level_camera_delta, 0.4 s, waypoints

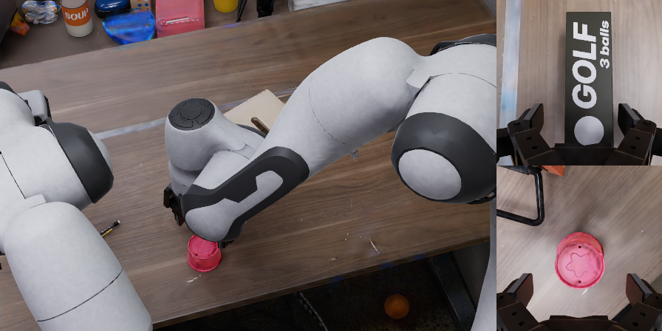R -84 1120 691, 0 100 0, 84 0 -54, 85. L -401 1175 883, 32 94 11, 30 1 -95, 70. Camera 1212, 0 80 60, 100 0 0

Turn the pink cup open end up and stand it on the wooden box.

R500559501500501500501 L505398494498501498515
